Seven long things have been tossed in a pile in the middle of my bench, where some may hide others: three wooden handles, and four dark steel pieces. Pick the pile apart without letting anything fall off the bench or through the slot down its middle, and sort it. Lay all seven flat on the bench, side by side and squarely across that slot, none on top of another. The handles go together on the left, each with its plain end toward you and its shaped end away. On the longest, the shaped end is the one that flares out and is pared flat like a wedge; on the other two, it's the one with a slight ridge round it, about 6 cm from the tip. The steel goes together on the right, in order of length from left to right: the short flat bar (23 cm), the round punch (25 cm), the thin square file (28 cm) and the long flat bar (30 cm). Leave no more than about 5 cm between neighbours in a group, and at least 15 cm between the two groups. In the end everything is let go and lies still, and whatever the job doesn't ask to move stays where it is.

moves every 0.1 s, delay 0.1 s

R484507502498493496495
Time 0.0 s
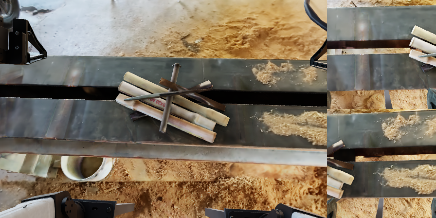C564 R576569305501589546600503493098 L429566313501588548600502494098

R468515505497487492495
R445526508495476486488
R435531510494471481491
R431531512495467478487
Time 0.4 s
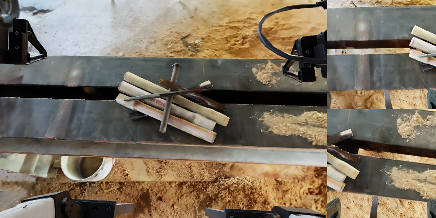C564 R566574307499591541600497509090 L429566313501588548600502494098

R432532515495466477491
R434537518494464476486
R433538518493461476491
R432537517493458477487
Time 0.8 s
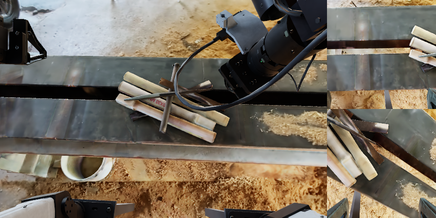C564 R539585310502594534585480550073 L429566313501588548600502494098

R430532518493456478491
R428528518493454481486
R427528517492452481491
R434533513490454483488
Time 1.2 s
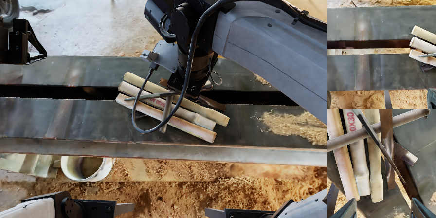C564 R510600316509596526542473587054 L429566313501588548600502494098

R441537510489456483492
R466538506491468486495
R485537504493478489500
R500523499495488493500
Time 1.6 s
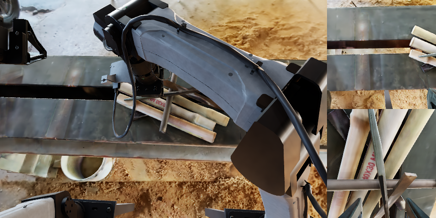C564 R490613321511597523501477597045 L429566313501588548600502494098

R503512500497493495500
R504507499497496496500
R506507498497498496500
R506507497497499496500
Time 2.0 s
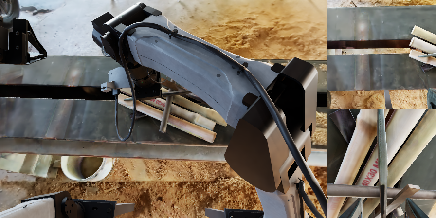C564 R489615322511597522493478597045 L429566313501588548600502494098

R506507497497499496500
R506506497498500497500
R505505498498500497500
R505502498
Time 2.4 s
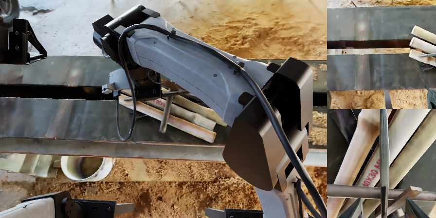C564 R489616322512597522492479598045 L429566313501588548600502494098

R504501498
R502500499
hold
hold
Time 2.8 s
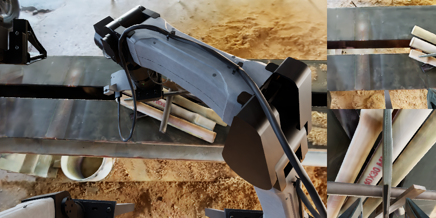C564 R490617321514597520492481598045 L429566313501588548600502494098

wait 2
R503511504500500500492
R506522509500500500492
R507531510500500501495
R504531512
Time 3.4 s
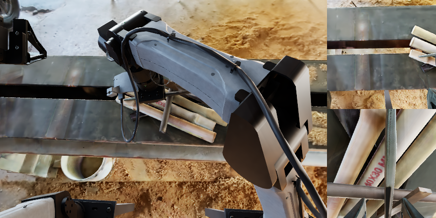C564 R491619321515597519492482598037 L429566313501588548600502494098

R498525511502499503500
R493519510503499503500
R492512508503499503500
R494507506502499503500
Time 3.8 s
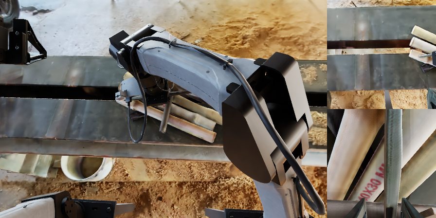C564 R494629324516597519492482598037 L429566313501588548600502494098

R496503504
R497502502
R497502501
R497502501
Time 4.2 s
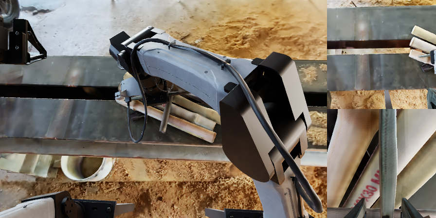C564 R494630324515597520492481598037 L429566313501588548600502494098

R497500501
R498500500
hold
hold
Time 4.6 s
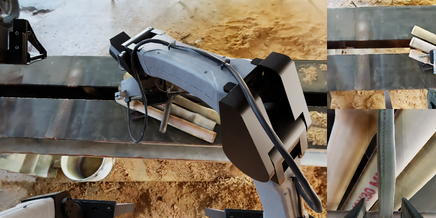C564 R493630325514597520492481598037 L429566313501588548600502494098

hold
R499498500
R499498500
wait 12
R500498501501500500463
R500499500500500500463
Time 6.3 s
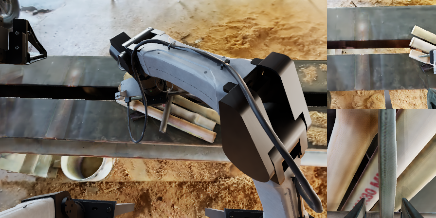C564 R493630325514597520492481598026 L429566313501588548600502494098

R500499500500500500485
R500499500500500500488
R501499500500500499488
R501499500500500499488
R500483500
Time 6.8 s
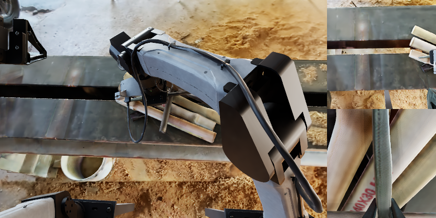C564 R493630325514597520492481598012 L429566313501588548600502494098

R500468501
R510451503500507501490
R523443502499515501490
R554462500495533502490
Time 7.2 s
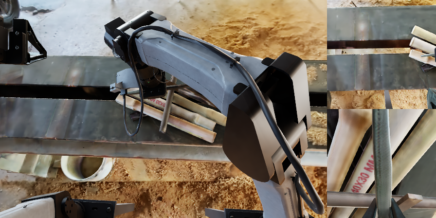C564 R492620326512597521494480598012 L429566313501588548600502494098

R578481501493548503490
R593496499491558504490
R593498500494562506490
R585495500498562509490
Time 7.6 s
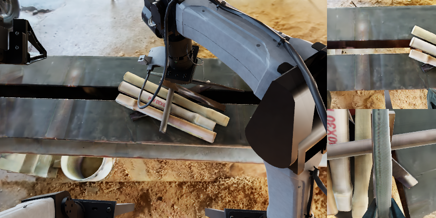C564 R516615329517598507538487591012 L429566313501588548600502494098

R578494500501562510490
R576493503503561511490
R575495506505560510490
R575497508506553509490
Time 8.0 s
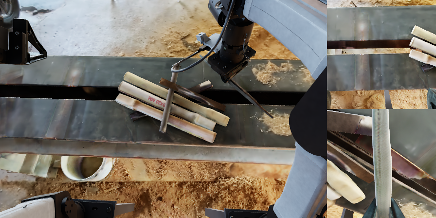C564 R545615330511599495586493550012 L429566313501588548600502494098

R574498508506546508490
R570502509506533506490
R567506509506523504490
R546523508504513503490
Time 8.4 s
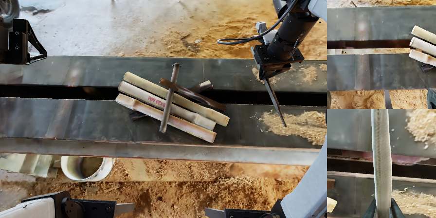C564 R572616332502600495600498504012 L429566313501588548600502494098

R527539508503506502490
R509553507
R498560505
R497549507
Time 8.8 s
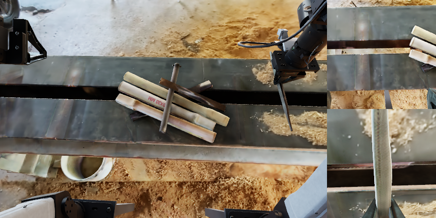C564 R583626332501600496600499493012 L429566313501588548600502494098

R498537509504499501490
R499527510504499500490
R498524508503499500490
R498520504
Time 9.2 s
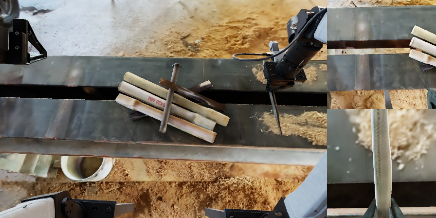C564 R583635333500600497600499494012 L429566313501588548600502494098

R497516501
R497511499
R497509499
R497509498
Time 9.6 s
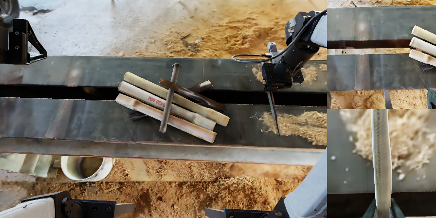C564 R584638334501600499600499494012 L429566313501588548600502494098

R497509498
R497508498
R497506499
R498503500
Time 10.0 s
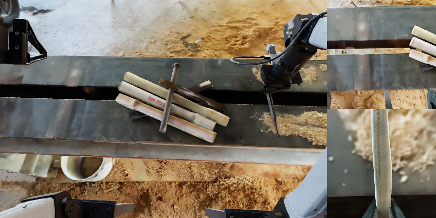C564 R583639333501600498600499494012 L429566313501588548600502494098

hold
hold
hold
R499500500501500501514
R499501500500500501514
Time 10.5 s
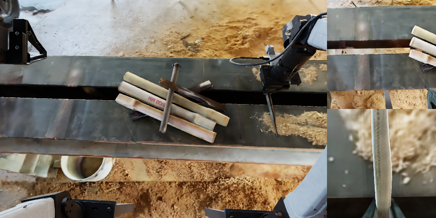C564 R583640333500600498600499495012 L429566313501588548600502494098

R499500500500500501512
hold
hold
hold
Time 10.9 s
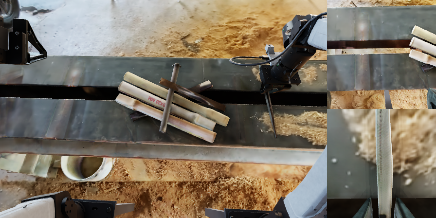C564 R583640334499600499600501495025 L429566313501588548600502494098

R501485499
R501470499
R496447499500497500500
R491429500502494500500
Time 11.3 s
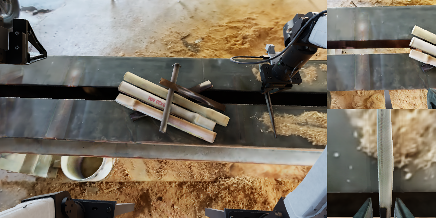C564 R582637333499600497600501495025 L429566313501588548600502494098

R471423495503483502500
R453422490504474505500
R434441485505462507509
R424460483506455509509
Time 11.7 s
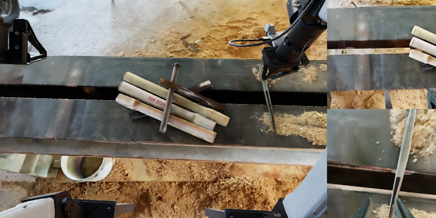C564 R576621335498600499600502508025 L429566313501588548600502494098

R420477482507451509511
R419487482508450509507
R420489487512450509511
R420487492515451510507
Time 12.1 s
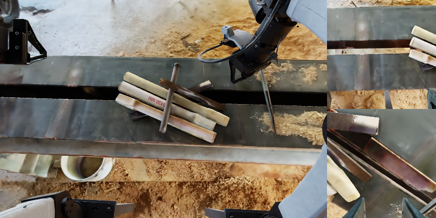C564 R547615329489599499580510559041 L429566313501588548600502494098

R426490497517455510508
R431494499518459509505
R450503502515471507500
R466509506512482506500
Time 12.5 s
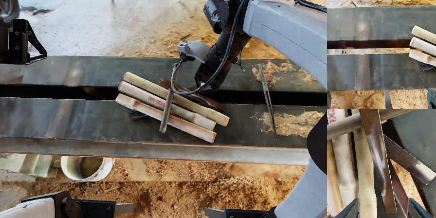C564 R523617326481598501543508590050 L429566313501588548600502494098

R483502510509492505500
R494496511507497504500
R497493509506499503500
R498493506504500503500
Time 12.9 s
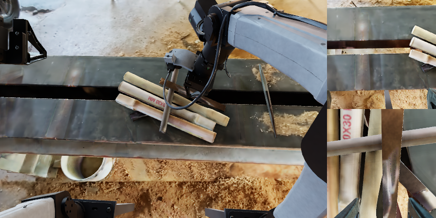C564 R517620326478597504532504595050 L429566313501588548600502494098

R499493504503500503500
R499493503503500502500
R500493502
R501494502
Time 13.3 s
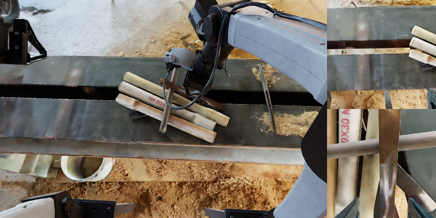C564 R516620327477597505532502595050 L429566313501588548600502494098

R501494501
R501494501
R500495500
R500498500
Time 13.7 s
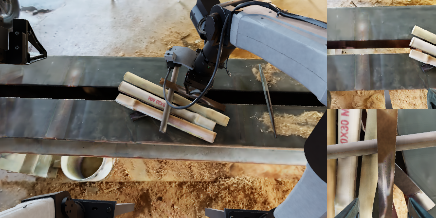C564 R516619327476597507532501595050 L429566313501588548600502494098

hold
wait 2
R496513502499500500495
R491524505499500500495
R489533506
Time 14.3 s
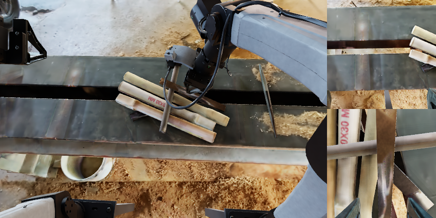C564 R516619328475597508532500595048 L429566313501588548600502494098

R488540506
R489540504
R489536503
R491524503
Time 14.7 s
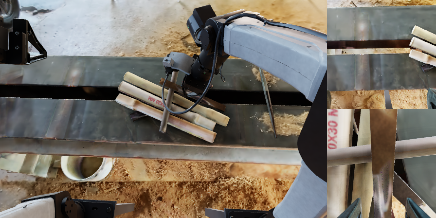C564 R515626329475597508532500595046 L429566313501588548600502494098

R494517503
R496514501
R497515499497502499500
R497515498497502498500
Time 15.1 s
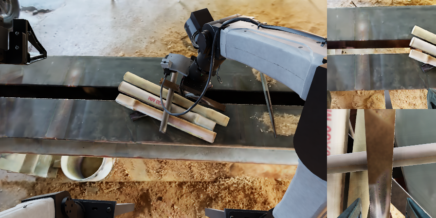C564 R513628330474596510531499595046 L429566313501588548600502494098

R497515497497501498500
R498513497497501498500
R500509498
R501504500
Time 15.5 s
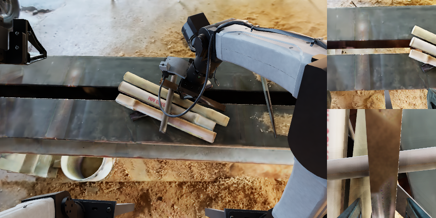C564 R512631329475597507532501595046 L429566313501588548600502494098

hold
hold
hold
hold
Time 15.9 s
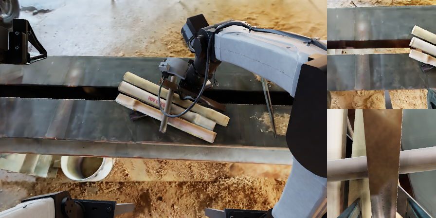C564 R512632329475597507533501594046 L429566313501588548600502494098

hold
hold
hold
R500499500500499500462
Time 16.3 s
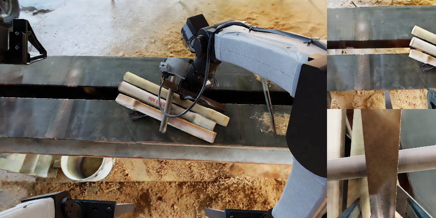C564 R513632330476597508533501594046 L429566313501588548600502494098

R500500500500500500462
R500499500500500500481
R500499500500500500487
R500499500500500500487
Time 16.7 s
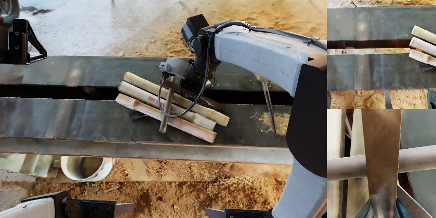C564 R513632330476597508533501594022 L429566313501588548600502494098

R500499500500500500487
R500484500
R500468500
R500441501
R499417504
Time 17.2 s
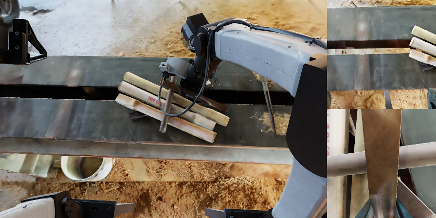C564 R513629329477597505533503594022 L429566313501588548600502494098

R519429507501519498490
R542452504498538494490
R561482498492555491490
R573494502490564490490
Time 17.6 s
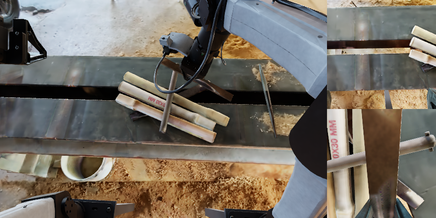C564 R517614332481598509549501587022 L429566313501588548600502494098

R575497506491568491490
R572497509492569492490
R574503510491563494490
R577508512491557495490
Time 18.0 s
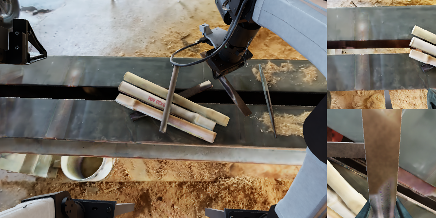C564 R539616334495600505592502539022 L429566313501588548600502494098

R562522510494540497490
R545532506497526498490
R521537502500512499490
R504541503501505500490
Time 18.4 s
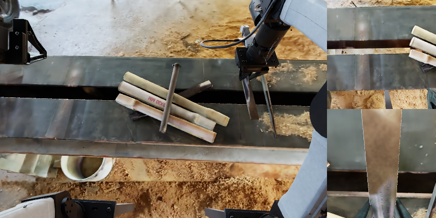C564 R560625336500600497600500498022 L429566313501588548600502494098

R500534506503502500490
R500525510505501500490
R500516510505501500490
R500511510505501500490
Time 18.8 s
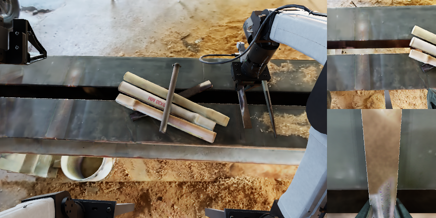C564 R560638335500600495600500496022 L429566313501588548600502494098

R500506507504501500490
R500503504
R500500503
R500500502
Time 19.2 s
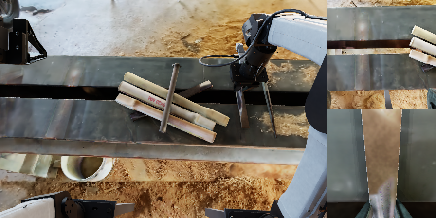C564 R560640336500600498600500495022 L429566313501588548600502494098

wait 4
R500500502501500500514
R500500502501500500514
R500500502501500500512
R502500501
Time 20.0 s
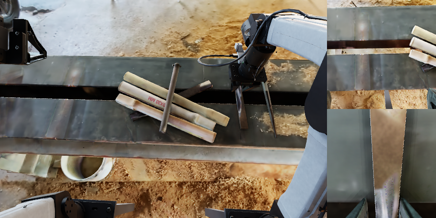C564 R559640336499600498600501495034 L429566313501588548600502494098

R502500501
R502500501
R501483501
R501466501
R494440500
R487417499502501499500
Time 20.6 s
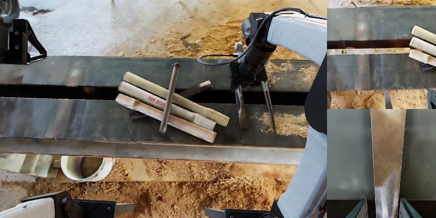C564 R559639336499600497600501495035 L429566313501588548600502494098

R466414490502503499500
R445419479501505499500
R426445468498506500507
R419467466497509500507
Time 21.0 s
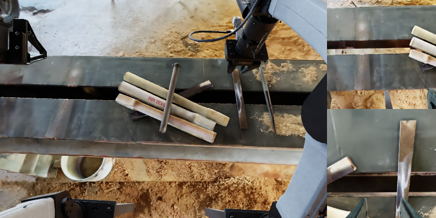C564 R551619339499600503600501494035 L429566313501588548600502494098

R420482467497512499508
R422485472499514499500
R426491479501514499506
R430501481500514499500
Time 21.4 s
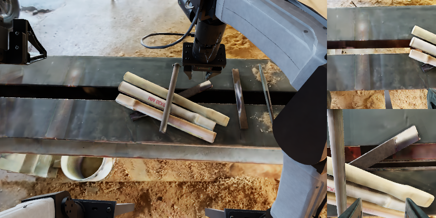C564 R517611329499600502600502491046 L429566313501588548600502494098

R454517486498513498500
R475526492498511497500
R493518498500509497500
R503510503500507498500
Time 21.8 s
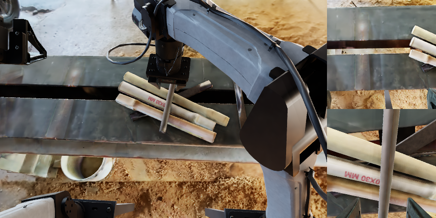C564 R499615324499600502599501485048 L429566313501588548600502494098

R503503504501504498500
R503501503
R504501502
R504501501
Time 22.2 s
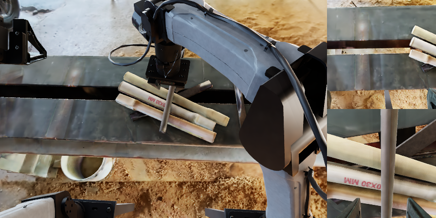C564 R499618324499600502598501480048 L429566313501588548600502494098

R503501500
R503500500
R502498500
R501497500
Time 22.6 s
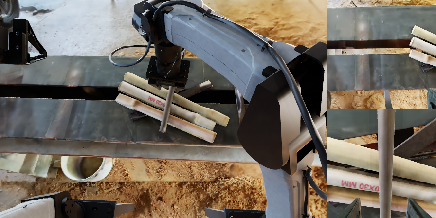C564 R500619324501600502598499479048 L429566313501588548600502494098

R501497500
R501498500
hold
hold
